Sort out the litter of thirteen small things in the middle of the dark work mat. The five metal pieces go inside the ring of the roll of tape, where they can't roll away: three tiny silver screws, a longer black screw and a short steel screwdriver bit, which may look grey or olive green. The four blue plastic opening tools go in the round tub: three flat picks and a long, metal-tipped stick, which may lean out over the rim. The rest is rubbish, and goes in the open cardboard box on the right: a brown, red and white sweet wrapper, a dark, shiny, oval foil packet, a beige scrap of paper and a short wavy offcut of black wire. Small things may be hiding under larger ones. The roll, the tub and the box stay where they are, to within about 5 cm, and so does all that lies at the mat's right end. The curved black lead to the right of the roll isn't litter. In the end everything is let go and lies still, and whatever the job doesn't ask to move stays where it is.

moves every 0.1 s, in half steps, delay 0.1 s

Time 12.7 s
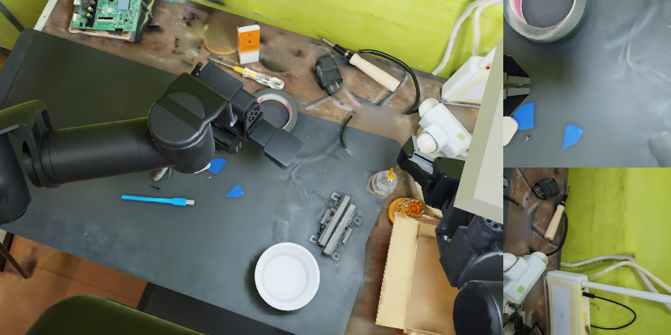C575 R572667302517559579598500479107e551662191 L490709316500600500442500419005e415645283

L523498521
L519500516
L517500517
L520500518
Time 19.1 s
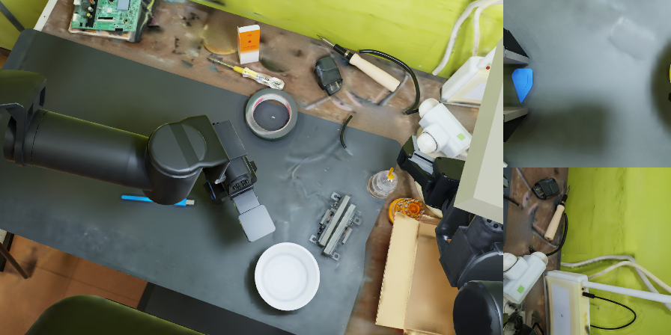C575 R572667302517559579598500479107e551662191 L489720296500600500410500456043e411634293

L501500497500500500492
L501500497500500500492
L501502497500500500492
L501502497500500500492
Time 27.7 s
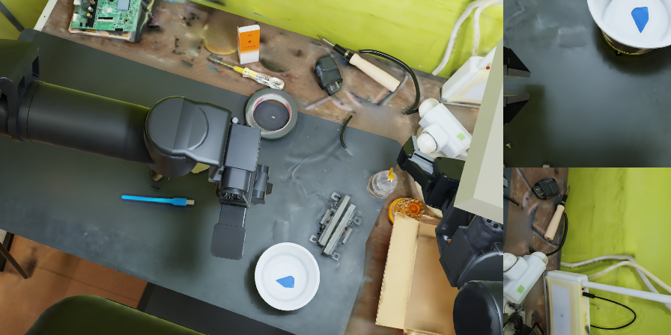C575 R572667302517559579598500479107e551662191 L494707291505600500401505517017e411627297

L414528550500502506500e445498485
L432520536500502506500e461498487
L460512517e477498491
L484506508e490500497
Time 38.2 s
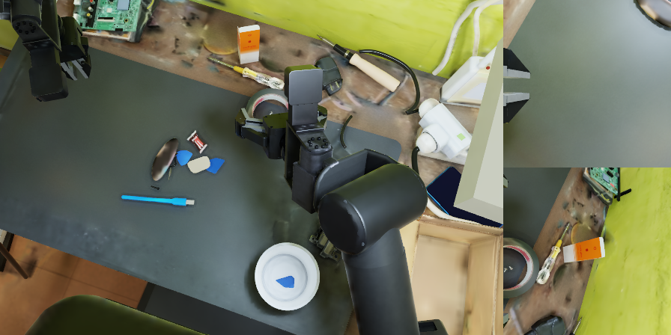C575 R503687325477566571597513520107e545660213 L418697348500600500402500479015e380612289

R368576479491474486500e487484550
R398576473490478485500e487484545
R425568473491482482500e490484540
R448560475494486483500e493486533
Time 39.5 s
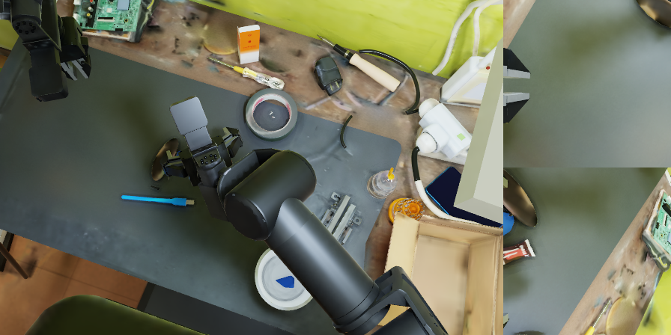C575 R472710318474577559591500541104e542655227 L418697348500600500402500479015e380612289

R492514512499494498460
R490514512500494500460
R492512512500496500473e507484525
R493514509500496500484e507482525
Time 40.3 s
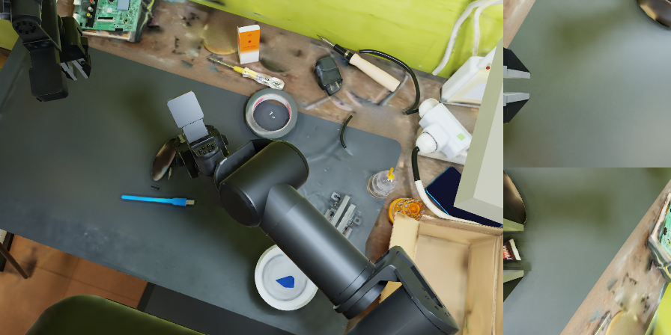C575 R469717323471577557589500545040e540651234 L418697348500600500402500479015e380612289

R498506505500500500460
R497502503500500500460e507490512
R498500501500500500472e509490512
R503500503501500497474
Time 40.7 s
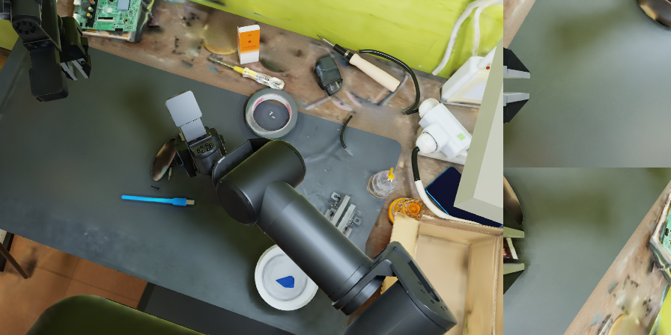C575 R468718323470577557589501545027e540651235 L418697348500600500402500479015e380612289

R503500501502500499474
R500500500500500500474
R497488497
R497476499
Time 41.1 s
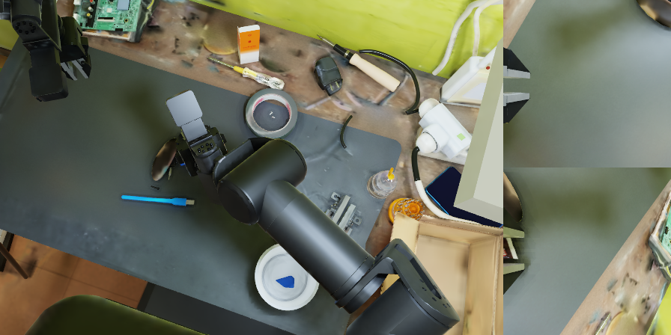C575 R469718323471577557589500545026e541650236 L418697348500600500402500479015e380612289

R500440504
R504414505
R501436508
R501474508e513488512
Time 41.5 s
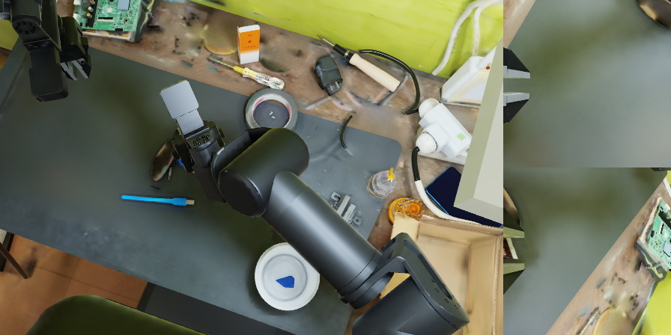C575 R468707323471577556589500545026e543649237 L418697348500600500402500479015e380612289

Re510492509
R504500505
hold
hold
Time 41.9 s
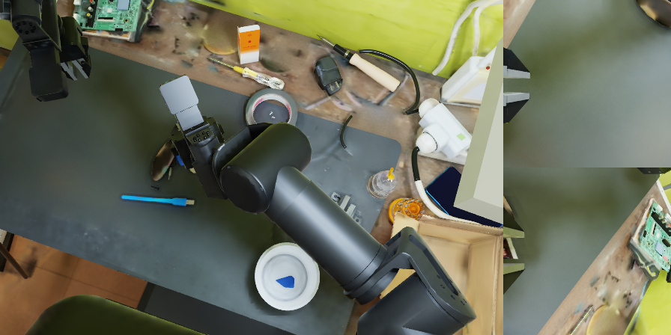C575 R469706323471577557589500545026e544648238 L418697348500600500402500479015e380612289

hold
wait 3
R525472482496504500490
R551446466490508502490
R569426461488510502490
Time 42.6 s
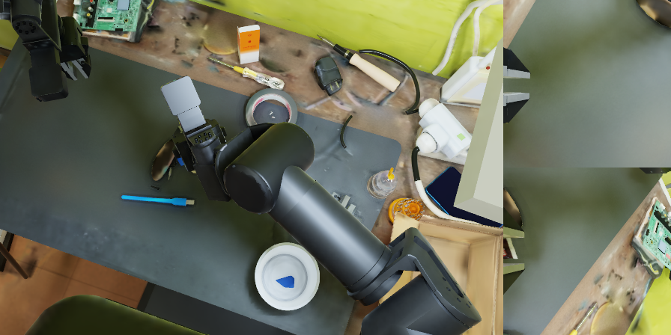C575 R472702321472579555590501544026e546648237 L418697348500600500402500479015e380612289

R573422455488510502490
R573418455488510502490e555492481
R577420456488512502490e557484487
R582422458489512500490
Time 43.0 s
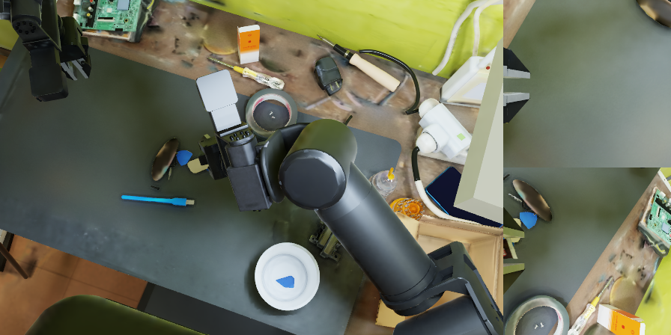C575 R486687310475584548593507537026e556648233 L418697348500600500402500479015e380612289

R580426457487512501490
R571448460489510500490
R564466467491510499490e573460485
R558474467491510499490e578452485
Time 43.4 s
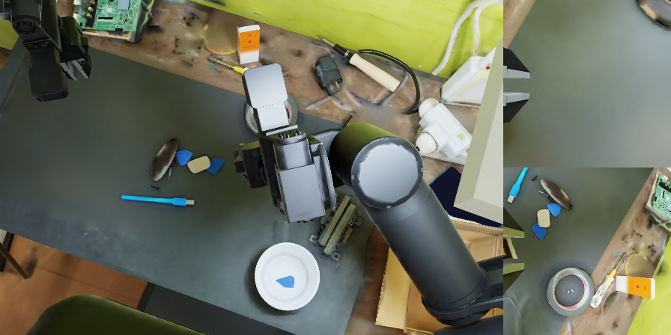C575 R500675301478588542595511528026e567644229 L418697348500600500402500479015e380612289

R564482465492508497490
R562490460490508497490
R562494461490510497490e563458468
R560498462490510497490e564450465
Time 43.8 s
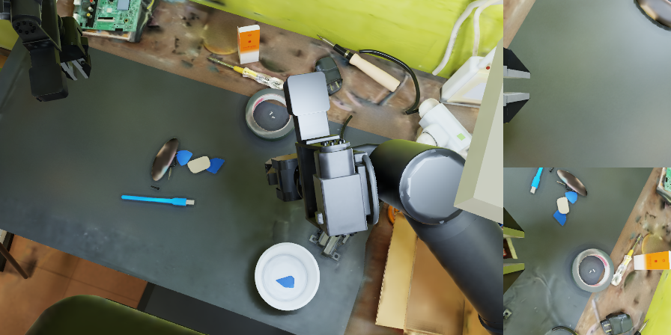C575 R512672293481591536597512521026e579637224 L418697348500600500402500479015e380612289

R564502459490508497490
R559506458489508498490
R560506460489510498490e546456457
R560506460490510497490e548448456
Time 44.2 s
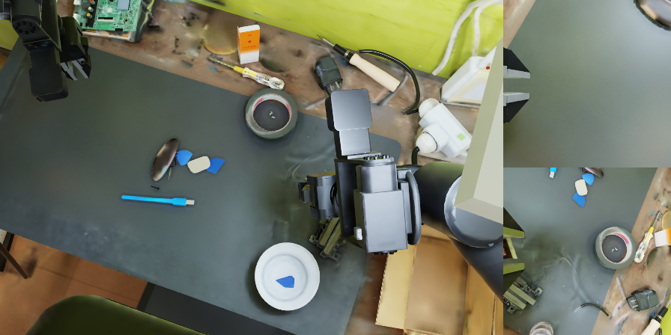C575 R524672285484594530598512514026e590629216 L418697348500600500402500479015e380612289

R564504459490510497490
R559506458490510497490
R562506460490510497490
R557506459489510498490e528458455
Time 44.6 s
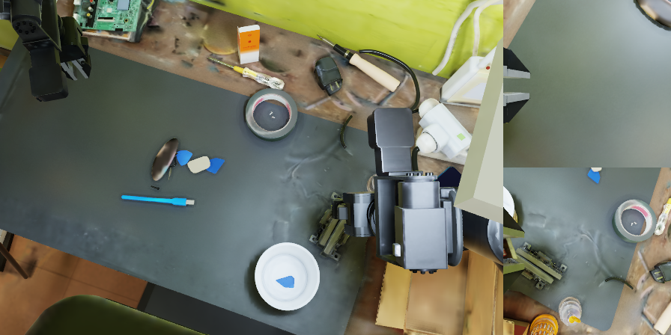C575 R536673277488596524599511505026e597621207 L418697348500600500402500479015e380612289

R559506458490510497490e526454456
R561504458490510497490
R559504458490510497490
R559506458490510497490
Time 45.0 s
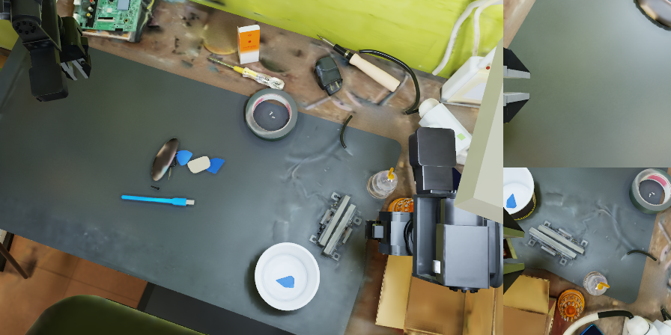C575 R548675269491598517599510497026e602613198 L418697348500600500402500479015e380612289

R561506458490510497490
R561506458490510495490
R561508458490510495490
R561508458490510497490
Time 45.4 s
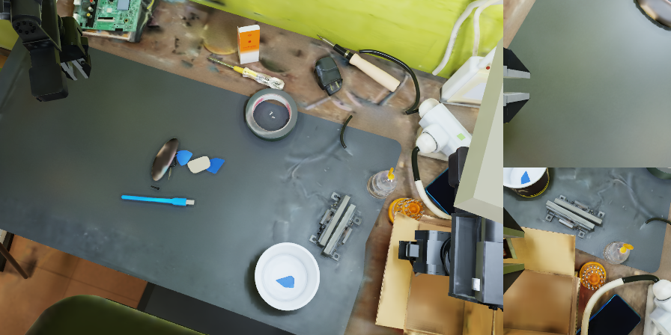C575 R560676261494599511599507490026e604607190 L418697348500600500402500479015e380612289

R562508460490512495490
R558520461490510495490
R553532460490510497490
R552536461490510497490
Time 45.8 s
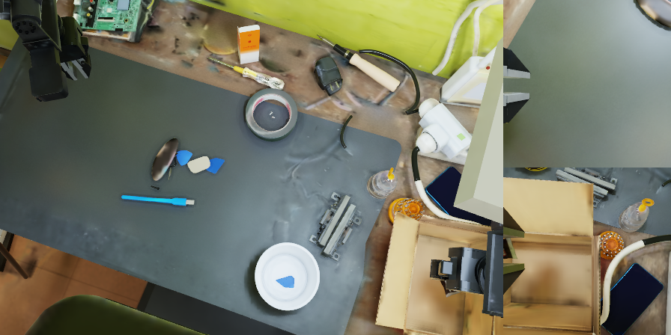C575 R572679253498600505598503482026e605602184 L418697348500600500402500479015e380612289

R537550469492506497490
R526564477495504498490
R516566479494504500490
R510568486
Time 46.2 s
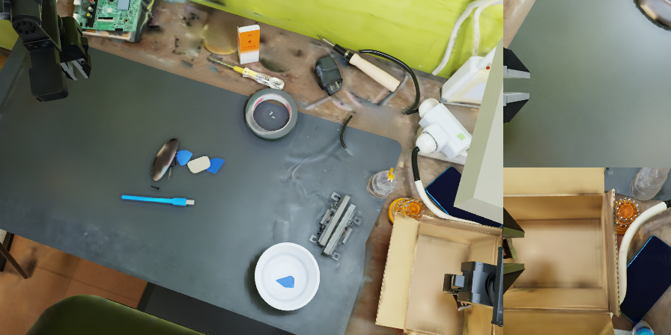C575 R580689248500600501597500478026e604602182 L418697348500600500402500479015e380612289

R502574493
R495574493
R495572493
R498574494
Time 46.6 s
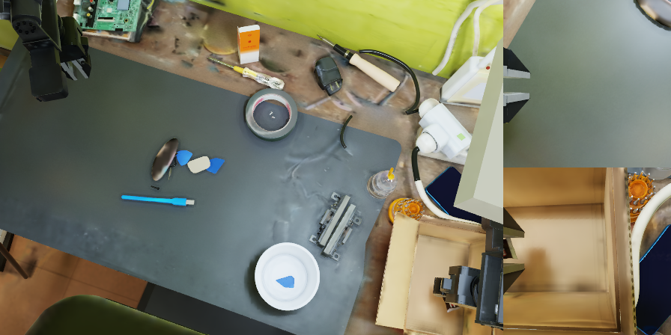C575 R581703248500600500597500477026e603608184 L418697348500600500402500479015e380612289

R498574494
R495542493498500501514
R495512493498500501512
R499458498500500500511
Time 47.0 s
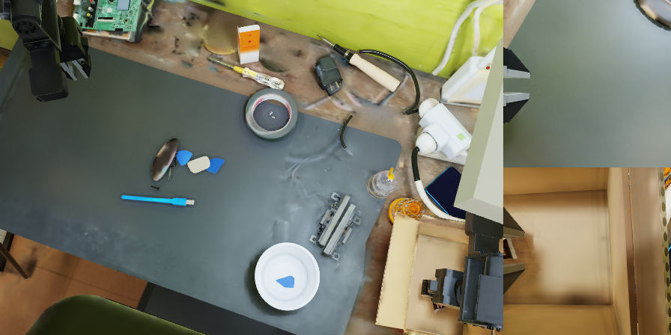C575 R580714247500600500597500477031e602612186 L418697348500600500402500479015e380612289

R499418498
R507396506504500499517
R504398505504500499517
R504398505502498499512
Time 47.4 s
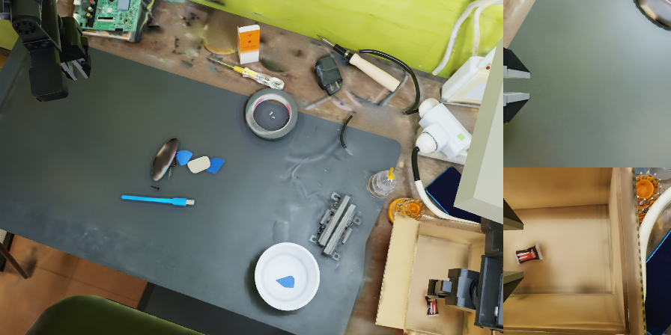C575 R580699246499600499597501476046e604606183 L418697348500600500402500479015e380612289

R502398506
R505396507
R504398505
R504438505
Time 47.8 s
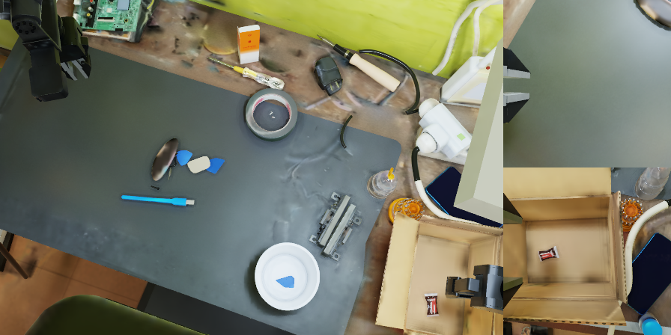C575 R580678246499600499597501476053e605598179 L418697348500600500402500479015e380612289

R504480505
hold
hold
R475498514503494501500
R450498527505486502500
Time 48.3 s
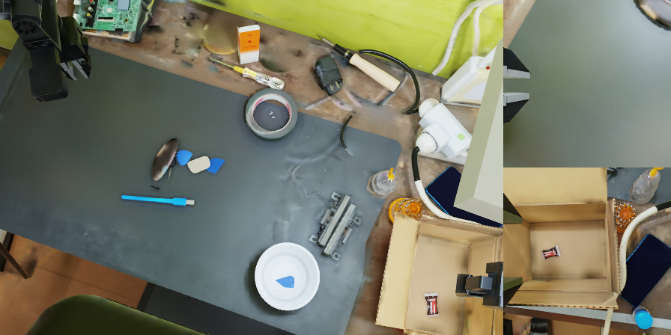C575 R580673247500600500597500477053e605597179 L418697348500600500402500479015e380612289

R434496536507482506500
R435496537507484506500
R437498537507484506500
R434498536507482506500
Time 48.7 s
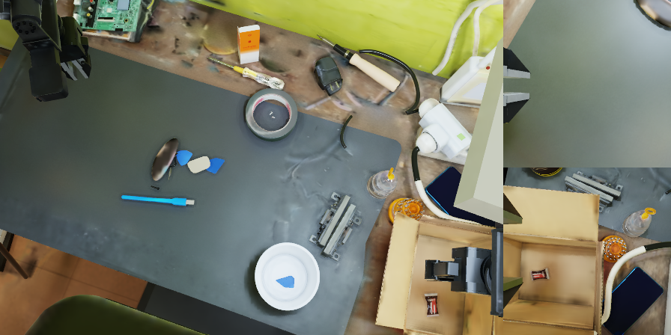C575 R567673255496600504599505489053e605603187 L418697348500600500402500479015e380612289

R436500533508482505500
R436502533508482505500
R436508533506484504500
R436510535506484504500
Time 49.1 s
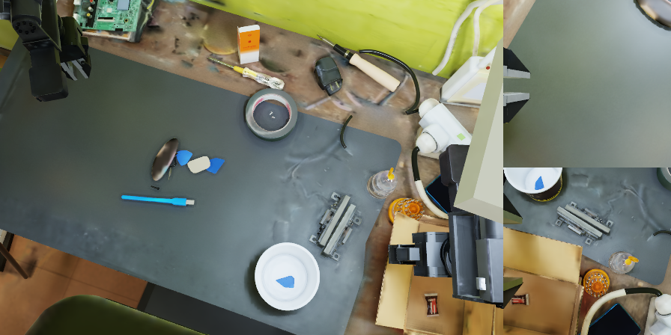C575 R556673261492599508600508500053e603609194 L418697348500600500402500479015e380612289

R438514534506484504500e489518551
R440516533508484503500e489514549
R442518533508484503500
R442522533508484503500
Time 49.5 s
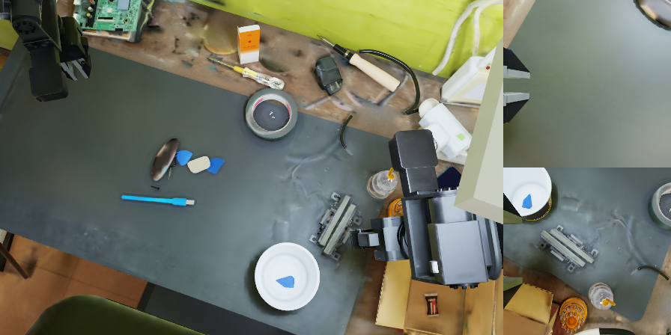C575 R543676268489599512599510512053e601614205 L418697348500600500402500479015e380612289

R441526531506484504500
R440530527506486504500
R442532526506486504500
R440534527506486504500
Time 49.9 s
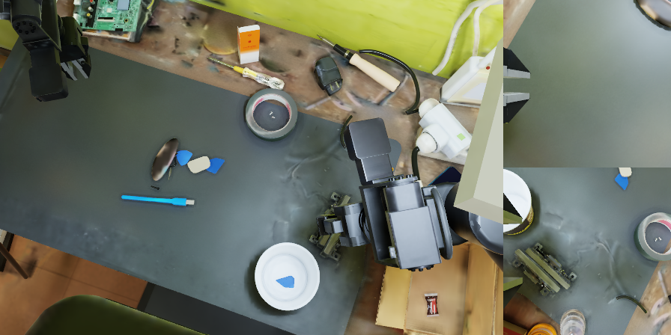C575 R532681275485597517597511523053e596621214 L418697348500600500402500479015e380612289

R442532526506486504500
R441532525505484502500
R442532526505484502500
R440532527506486504500
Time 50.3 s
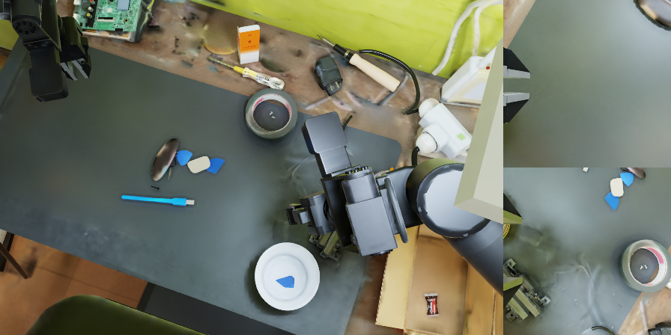C575 R519688283481596521593511535053e588628222 L418697348500600500402500479015e380612289

R442532526508486503500
R442532526507486502500
R443532524505486502500
R445532523505486502500
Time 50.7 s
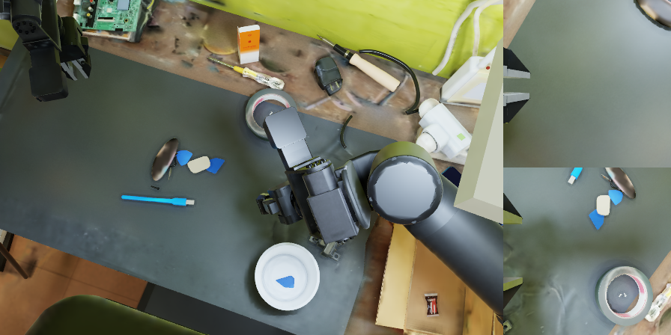C575 R509693288478594524589510544053e581632228 L418697348500600500402500479015e380612289

R448530522505488502500
R450528521505488502500
R452528520504488500500
R454526520506488500500
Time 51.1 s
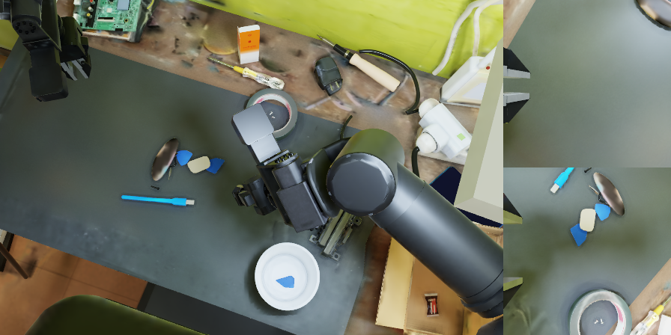C575 R499699294475593527585508552053e573635234 L418697348500600500402500479015e380612289

R457522521506490500500
R460522519504492500500
R462520519505490502500
R464520518506490500500
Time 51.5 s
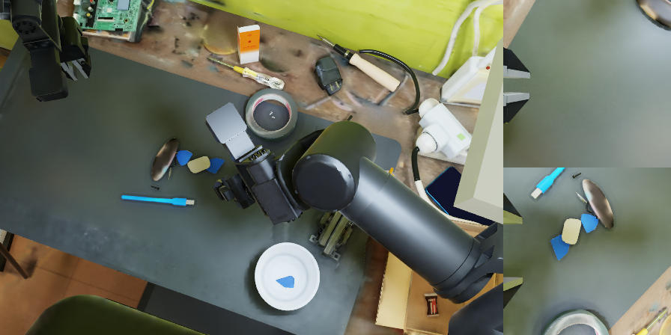C575 R490703298472592529581506558053e567637238 L418697348500600500402500479015e380612289

R468518516506492500500
R465518515504492500500
R468520518504492500500
R466518517504492500500
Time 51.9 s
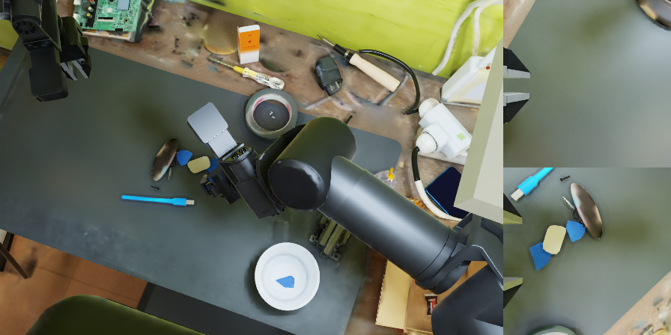C575 R483707302470590531577504563053e562637241 L418697348500600500402500479015e380612289

R471516515504494500500
R476514511504494500500
R482512509
R486510508502496499500
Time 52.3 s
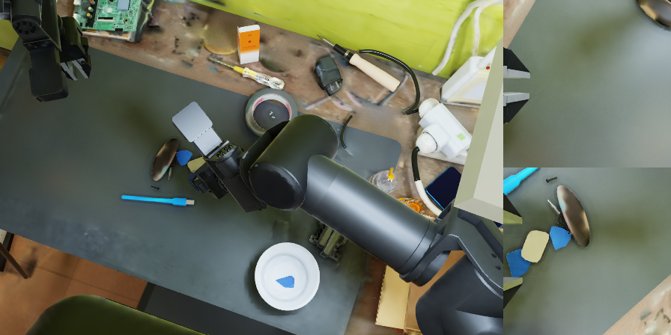C575 R478710305468589533574502567053e558637244 L418697348500600500402500479015e380612289

R486506508
R489506506
R489506506502498499500
R489508506502496499500
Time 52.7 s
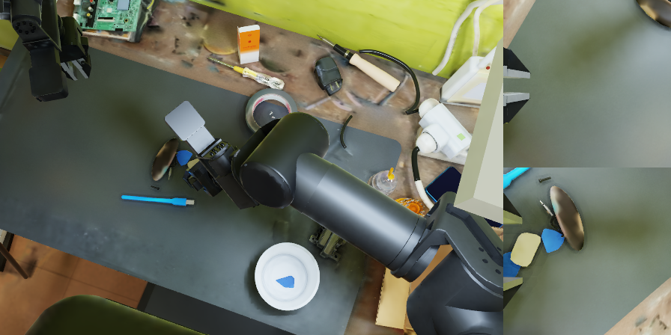C575 R475711307468589533573501568053e555637245 L418697348500600500402500479015e380612289

R489506504
R494504502
hold
hold
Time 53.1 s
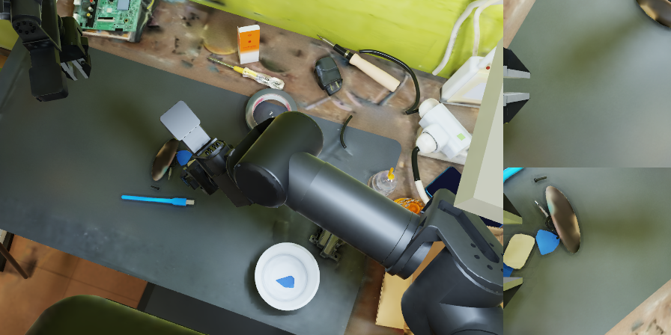C575 R474712307468589533572500569053e554636246 L418697348500600500402500479015e380612289

hold
R495512504
R492522507
R492524507
R493522505
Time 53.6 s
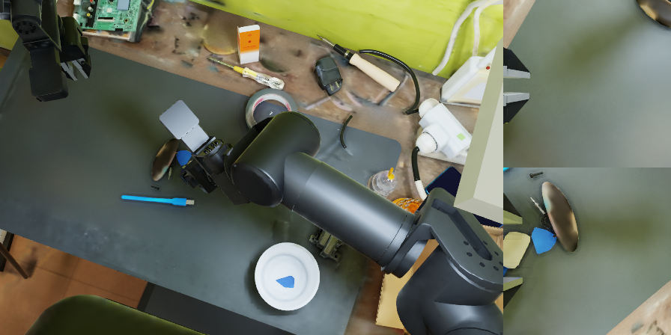C575 R473715309468589534572500569053e552637247 L418697348500600500402500479015e380612289

R494516502
R494514500
R494514502
R496512500
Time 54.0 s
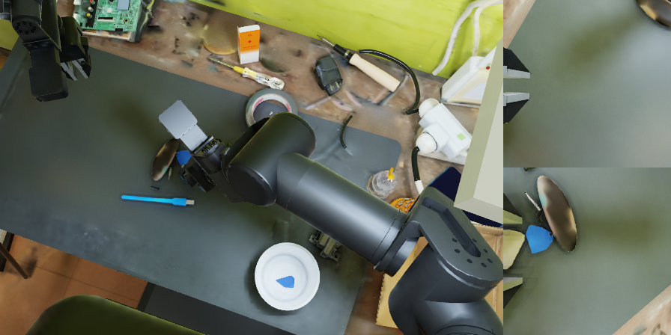C575 R472717310468589534572500569053e550637247 L418697348500600500402500479015e380612289

R496510500
R494512502
R496508500
R499504496
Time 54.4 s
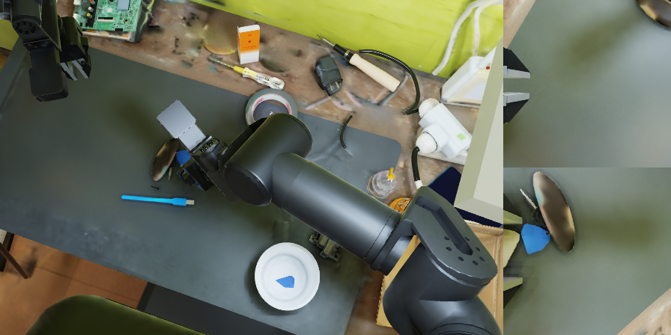C575 R471719311468589533572500569053e548637248 L418697348500600500402500479015e380612289

hold
hold
hold
R499504498
R500504500
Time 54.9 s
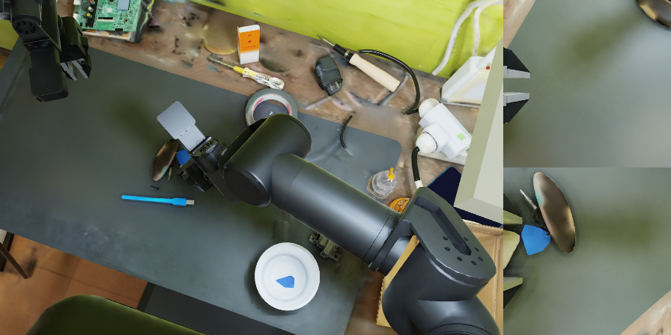C575 R471720310468589533572500569054e548637248 L418697348500600500402500479015e380612289

hold
R502504499
R502504499
R501504497
R501504497
R501504497
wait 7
R502500499
R502498499
R502498499500500500495
R502498499500500500495
R502498499500500500492
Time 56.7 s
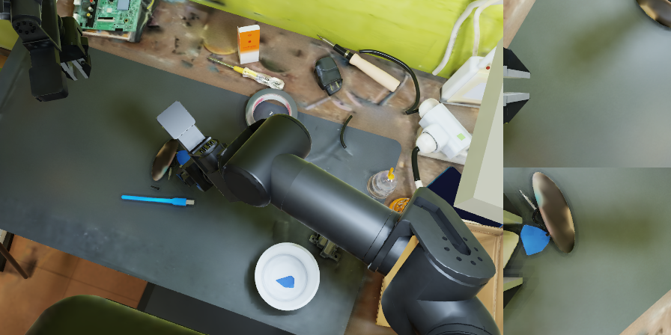C575 R471720311468588534572500569053e548637247 L418697348500600500402500479015e380612289

R501498497500500500492
R501500497500500500492
R499500498500500500492
R500500500500500500492
